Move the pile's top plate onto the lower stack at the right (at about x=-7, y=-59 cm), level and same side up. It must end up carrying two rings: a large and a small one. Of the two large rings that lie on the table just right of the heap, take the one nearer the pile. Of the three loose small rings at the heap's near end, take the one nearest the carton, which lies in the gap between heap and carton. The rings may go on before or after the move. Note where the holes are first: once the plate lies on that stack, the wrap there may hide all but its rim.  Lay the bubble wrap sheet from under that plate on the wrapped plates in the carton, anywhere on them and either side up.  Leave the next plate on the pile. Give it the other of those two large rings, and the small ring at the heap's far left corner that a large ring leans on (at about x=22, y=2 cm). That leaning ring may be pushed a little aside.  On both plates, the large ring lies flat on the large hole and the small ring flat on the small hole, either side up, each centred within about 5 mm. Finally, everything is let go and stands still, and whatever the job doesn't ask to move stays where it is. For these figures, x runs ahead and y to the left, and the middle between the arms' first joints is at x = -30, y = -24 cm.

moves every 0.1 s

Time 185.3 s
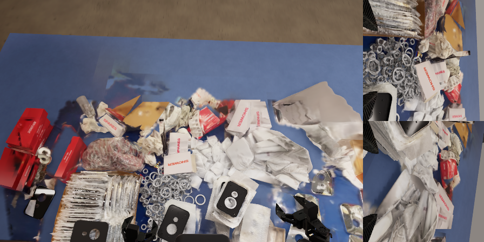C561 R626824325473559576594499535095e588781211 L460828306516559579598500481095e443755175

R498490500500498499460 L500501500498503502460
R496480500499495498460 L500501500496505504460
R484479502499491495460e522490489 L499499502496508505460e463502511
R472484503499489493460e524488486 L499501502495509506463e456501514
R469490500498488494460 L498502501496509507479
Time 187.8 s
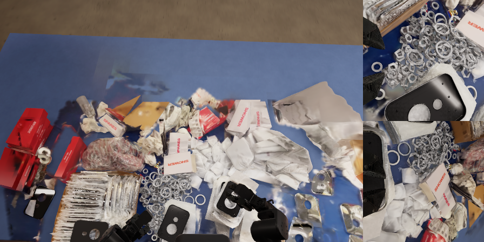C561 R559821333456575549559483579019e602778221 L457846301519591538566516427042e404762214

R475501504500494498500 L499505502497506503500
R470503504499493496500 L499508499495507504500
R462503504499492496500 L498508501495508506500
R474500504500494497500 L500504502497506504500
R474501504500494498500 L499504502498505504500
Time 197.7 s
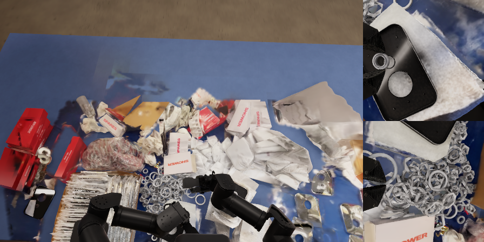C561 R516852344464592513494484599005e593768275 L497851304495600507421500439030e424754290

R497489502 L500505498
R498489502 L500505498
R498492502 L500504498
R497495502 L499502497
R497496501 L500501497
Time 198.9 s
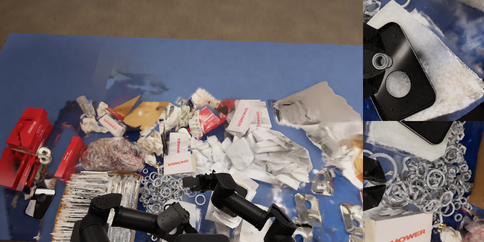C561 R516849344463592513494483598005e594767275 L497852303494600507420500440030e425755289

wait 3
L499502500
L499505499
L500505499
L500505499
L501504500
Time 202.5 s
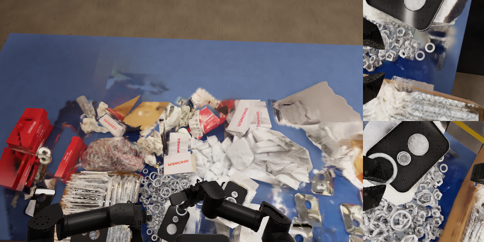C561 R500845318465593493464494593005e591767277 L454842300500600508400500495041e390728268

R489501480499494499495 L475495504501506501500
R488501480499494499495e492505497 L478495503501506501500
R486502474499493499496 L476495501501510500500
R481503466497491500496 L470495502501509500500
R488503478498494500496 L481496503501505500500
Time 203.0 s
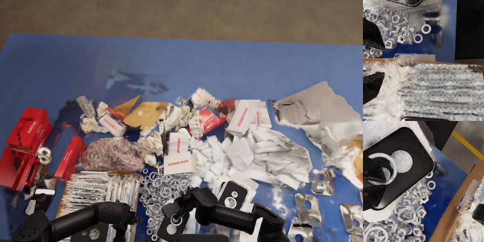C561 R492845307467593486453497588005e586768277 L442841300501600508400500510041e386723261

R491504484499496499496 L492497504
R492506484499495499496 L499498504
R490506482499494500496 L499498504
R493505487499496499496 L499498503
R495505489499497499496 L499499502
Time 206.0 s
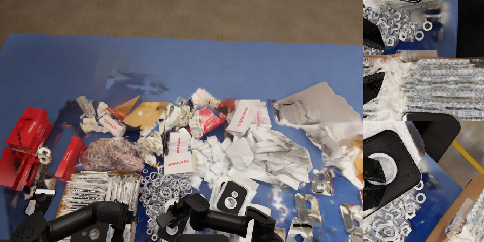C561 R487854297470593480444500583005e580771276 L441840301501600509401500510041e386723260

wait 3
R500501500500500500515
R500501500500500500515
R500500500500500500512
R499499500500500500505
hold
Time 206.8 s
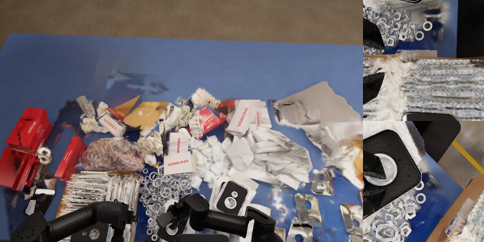C561 R487854297470593480445500583017e580771276 L441840301501600509401500510041e386723260

hold
hold
R500495501
R500491501
R501491503501504500500
R502493504501509500500
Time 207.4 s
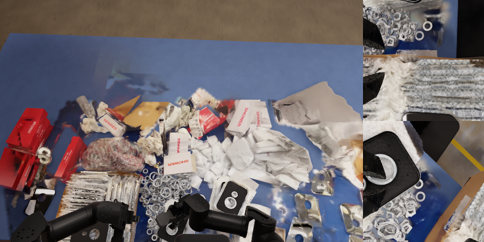C561 R487851298469593482448499585017e581771275 L441840301501600509401500510041e386723260

R503494504500514500500
R505493505499517500500
R507493508499518501500
R507494510500519501500
R510496513500519500500
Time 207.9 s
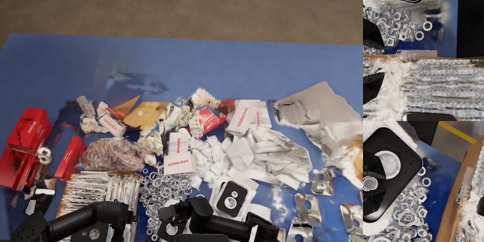C561 R490848302465593492477499597018e582774270 L441840301501600509401500510041e386723260

R511496513500518501500
R513497518500518501500
R516499520499519500500
R510499512499511500500
R507499510500510501500
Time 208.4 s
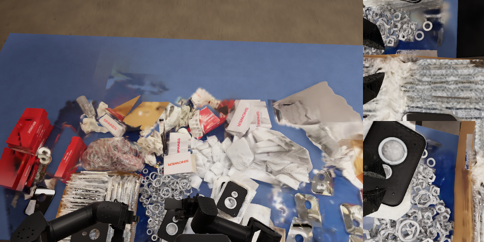C561 R497847310464593502504499600018e583777265 L441840301501600509401500510041e386723260

R508500512500513501500
R508500511500512500500
R506500508500511500500
R505501508500511501500
R504502506499510501500
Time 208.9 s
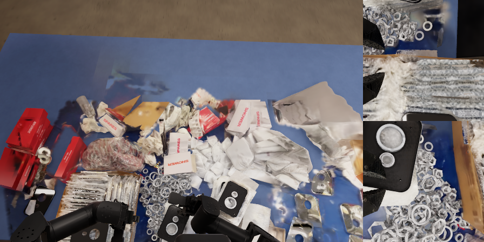C561 R500847315465593510524499597018e581779261 L441840301501600509401500510041e386723260

R503501504499507500500
R502502503500507500500
R503504504500508500500
R503506501499508500500
R503506503500507500500
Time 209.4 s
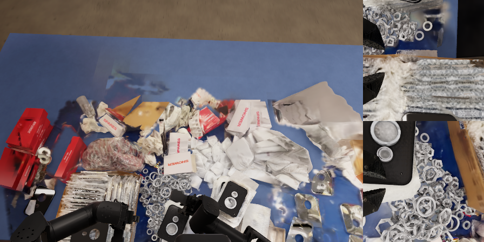C561 R502848318466593514537499593018e577781257 L441840301501600509401500510041e386723260

R502504501500506500500
R501503500500503500500
hold
hold
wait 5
R500504500
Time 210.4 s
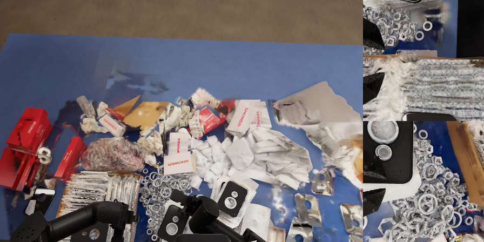C561 R502849318467593516540499592018e576782255 L441840301501600509401500510041e386723260

R500507500
R500508498
R500506498
R500506498
R500506499
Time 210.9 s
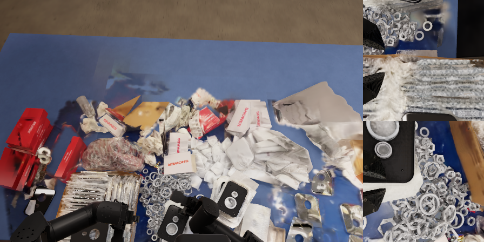C561 R502853318467593516540499592018e576783254 L441840301501600509401500510041e386723260

R499506499
R499505499
R499503498499500501482
R500501498499500500482
R500500499499500500488
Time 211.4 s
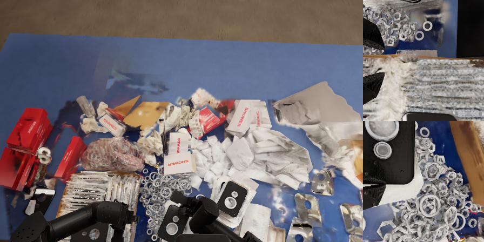C561 R502854318466593515540500592002e575783253 L441840301501600509401500510041e386723260

hold
hold
hold
hold
hold
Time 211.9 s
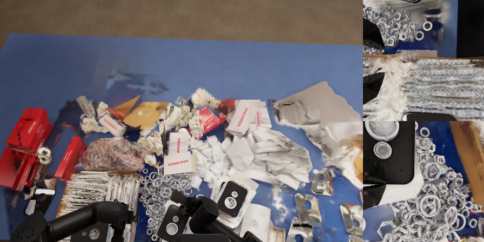C561 R502854318467593515540500592002e575783254 L441840301501600509401500510041e386723260

hold
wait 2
R500495500
R500491500
R499485501
R499481501
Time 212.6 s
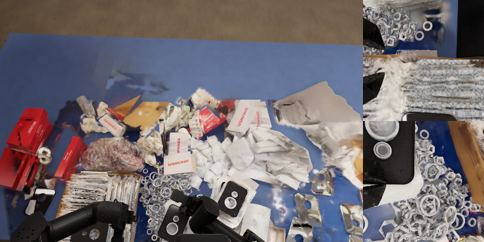C561 R503850317467593514541501591002e576782255 L441840301501600509401500510041e386723260

R498472501
R498465501
R497466503
R499465504
R499464500
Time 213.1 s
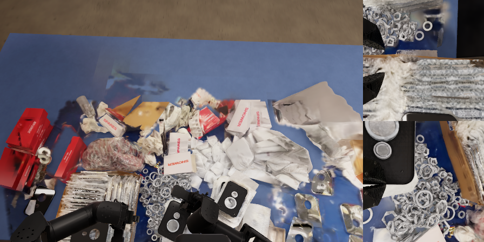C561 R504834319467593515541499591002e576781259 L441840301501600509401500510041e386723260

R499464495
R498478496
R510487497500499500498
R524484498500498500498
R532481501501498500498
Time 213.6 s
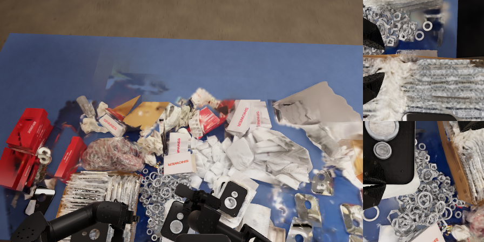C561 R509823316466593513539501592002e577781259 L441840301501600509401500510041e386723260

R535487502
R537494501502498499498
R539499498
R526500498
R525499498500499500498
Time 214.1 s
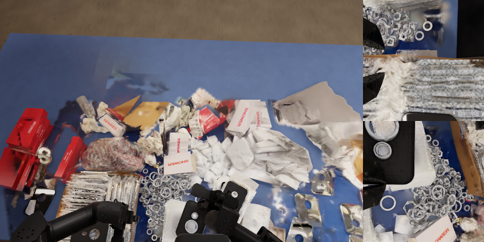C561 R525820316466593514536499593002e591779255 L441840301501600509401500510041e386723260

R530498497
R540498499
R526500498500500500498
R525500498500499500498
R531498497
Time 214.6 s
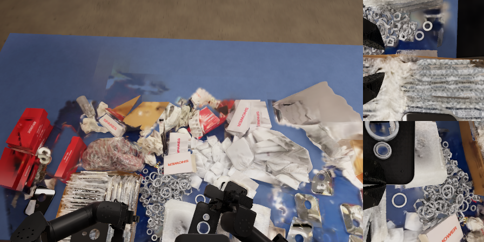C561 R539819315465593513534500594002e602777247 L441840301501600509401500510041e386723260

R540498499500499499498
R526500498
R526500498 L504500500500500500488
R530498497500499500498e527485486 L507501500500500500488
R539498499500499499498e532481484 L510502499500500500491
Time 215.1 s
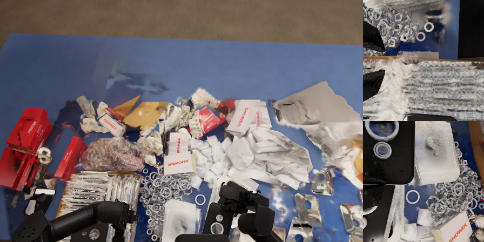C561 R554818313464593512532500595002e612772239 L442840302501600510400500510032e386723261

R528498499 L507502497
R527499498 L509503495
R530499497500498500498 L513504495
R539499498e523481480 L517504495
R527500498e519484487 L511503495
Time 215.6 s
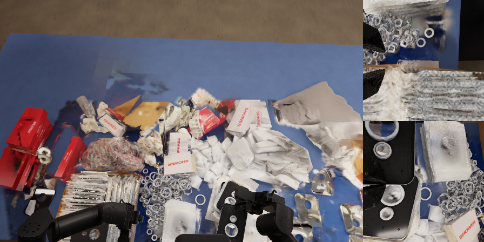C561 R569817312465593511530500595002e621766231 L447841301501600510400500509031e388725264

R529500498500500499498 L513504495
R531499497500498500498 L517505495
R541500498 L522505494
R527501498 L514504494
R526501498500500499498e511486489 L514504494
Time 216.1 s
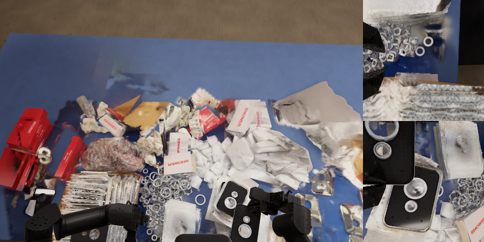C561 R583816311464593511528500596002e626760225 L454842301501599510400500509031e390727269

R530499497500498500498e513483488 L516505495
R541499498 L521505494
R527501497 L514504495
R525508496499499500498 L515504495
R528514496499497500498 L519505495
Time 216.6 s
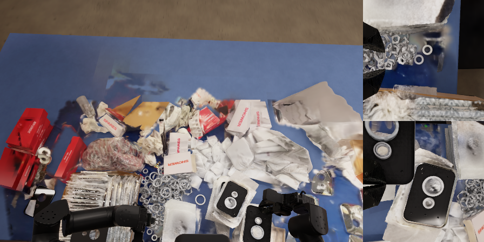C561 R597817310464593510524499597002e629755220 L461844299500600510400499509031e394730274

R535517497 L522505495
R522525498 L522504495e510515509
R510534498500500500498 L521505496e510516508
R503539497 L522506495
R501524498 L514504497
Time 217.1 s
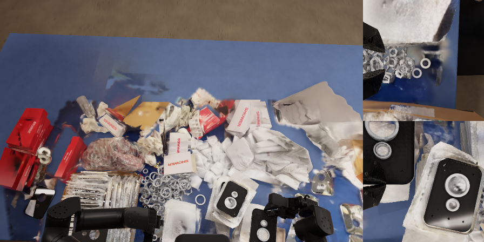C561 R605830309464593509524499597002e629756218 L471846297501600509400500510031e399736278

R500523499 L513504497
R500531501 L516505498
R499536498 L520506496
R498524499 L514505497
R499519500 L509505497
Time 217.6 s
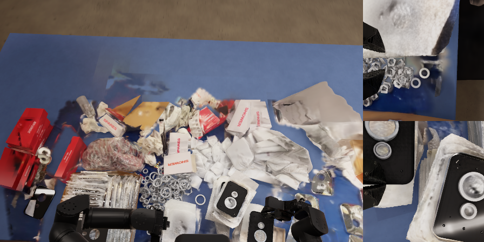C561 R605843309464593509524499597002e626759220 L478848296501600509400500510031e403740282

R499519501 L508506498
R499519500 L508506498
R498515500 L507505498
R499512501 L505504498
R499510500 L504504499
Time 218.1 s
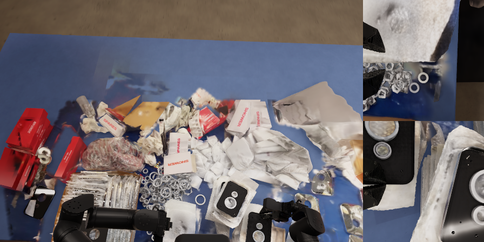C561 R605851309464593509524500597002e625762222 L481850296501600509400500510031e406742283

R499508500 L504503499
R499507500 L504503499
R499506501 L503502499
R499506501 L503502499
R499507500 L503503499
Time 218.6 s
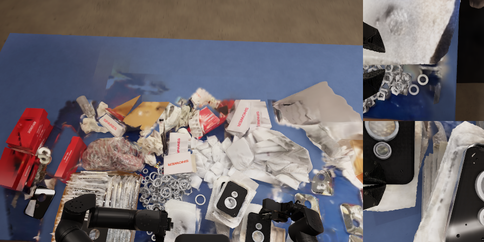C561 R605854309464593509524499597002e624762223 L482851296501600509400500510031e407743284

R499505500 L503502499
R499502500 L501501500
L501501500
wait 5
R498505499 L500507499
R497509499 L500513498
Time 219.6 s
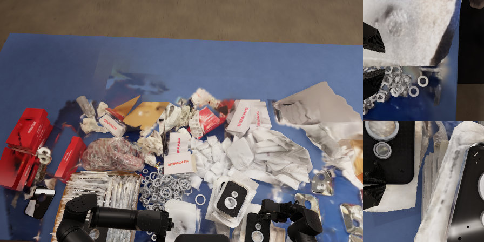C561 R604856309465593510524499597002e623763223 L483853296501600509400500510031e408744284

R498511498 L499515498
R500510500 L499513497
R501506500499500500517 L499508499500500501469
R501502501500500500517 L499503498499500501469
R500500501500500500515 L499501499500500500477
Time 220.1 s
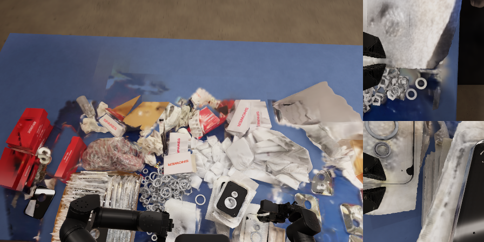C561 R604859309464593509523499597014e622764224 L484856295501600509400500510009e410746285

R501500499500500500506 L497501499500500500492
L497501499500500501492
L497501499500500501492
L498501499
L498501499
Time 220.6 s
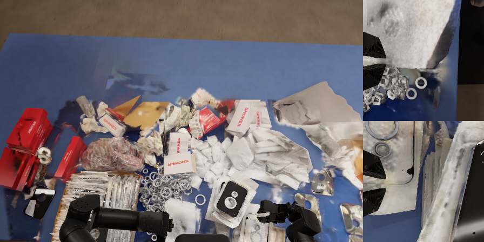C561 R604859309464593509523499597017e622764224 L483857295501600509400500510009e409746285

R501496500 L497496499
R500493500 L496491500
R500490500 L496485501
R499489499500499500500 L499480503
R500482500501496499500 L496467504501494499492
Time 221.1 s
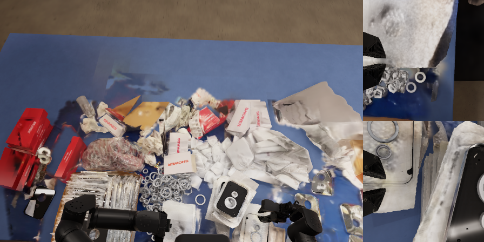C561 R604854309464593509522499598017e624762223 L480851294499600508400498508009e406743283

R500476500502494498500 L494456505501487499492
R497466501503490497500 L493449506501483498492
R493460501503488497500 L494447506501482498492
R487460504504487496500 L491449506502481499492e482488479
R482463505505486496500 L490451506502481499492e483489479
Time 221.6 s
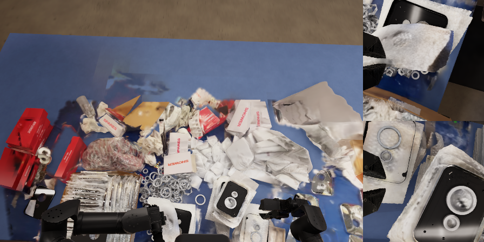C561 R600837310468594508503493600017e629756222 L474827296496600508403498476009e396735275

R474470507505485496500 L485457503501481498492
R469475510505485495500 L482461506501481498492
R465482512504487496500 L478468507501482499492
R464486513504488497500 L478473509502484500492
R472491511504491498500 L483481507502488500492
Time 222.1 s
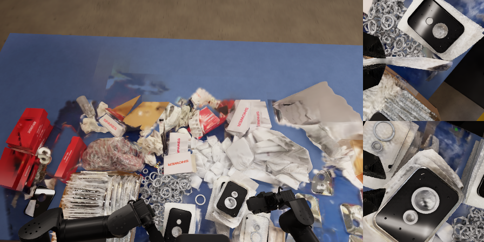C561 R586828315473596507480487597017e629757229 L463812298494600506415498447008e388727264

R470494511504492499500 L481484507502488499492
R467497511503492498500e486516518 L475485507501486499492
R469497510502493499500 L477486508502488500492
R468497511503493500500 L475490509502488500492
R467498512503492498500 L470492509501486500492
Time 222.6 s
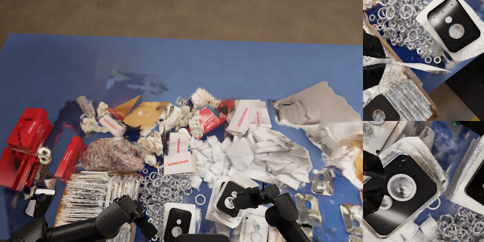C561 R572827320476597508467484593017e624762237 L451807300493600504430498429008e384721255

R470499509502492498500 L471493510502487500492
R470498511503493499500 L471495510502488500492
R470499511503493499500 L467498509501487500492
R468499509503492499500 L466498510501487500492
R469498510503492498500e487504523 L466498510502487500492
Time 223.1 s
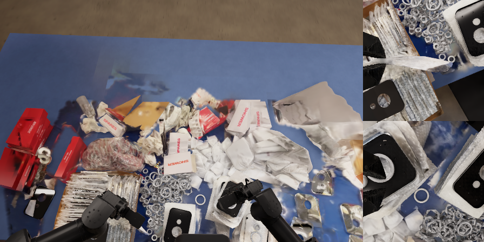C561 R557827325478597509455482587017e617767246 L435807303493600503448499415009e382715244

R469498510502492498500e487503525 L465497511502486500492
R471498512503492498500 L466498510501487501492
R469500512503492498500 L466499512501487501492
R467502510503491498500 L466502513501486500492
R469502509503492498500 L468501514502487500492e500493498
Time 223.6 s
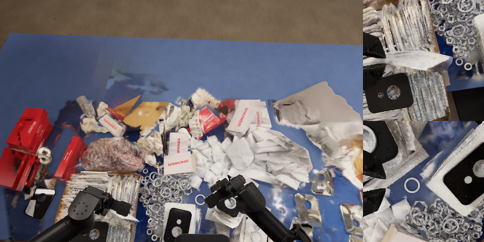C561 R543828330481598510442480579017e610769257 L418808308492600502470499405009e381713239

R470507510503491498500 L471505517502487500492e500496505
R468512510504489497500e482499523 L471511517500486501492
R475510509503491498500e487497520 L479511514500489500492
R481511507503491498500 L487514519501496500492
R484516507503491498500 L488519524
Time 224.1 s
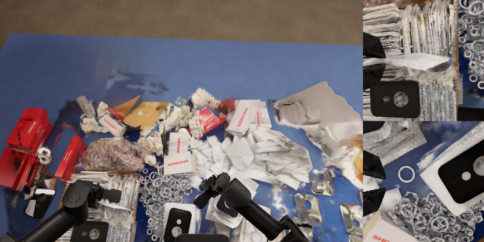C561 R531834334483598512429479568017e603770265 L406813317491600501487500401009e382714244

R482519505503491497500 L489524526
R488512505502495498500 L492516517
R490514503502494498500 L497517517
R492521504503492498500 L499522524
R491526502503491498500 L499526527
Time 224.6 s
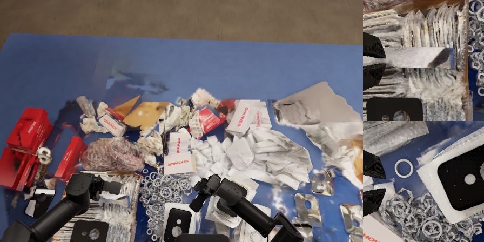C561 R526844336485598515420479557017e598770268 L403824328491600501486500401009e384721254

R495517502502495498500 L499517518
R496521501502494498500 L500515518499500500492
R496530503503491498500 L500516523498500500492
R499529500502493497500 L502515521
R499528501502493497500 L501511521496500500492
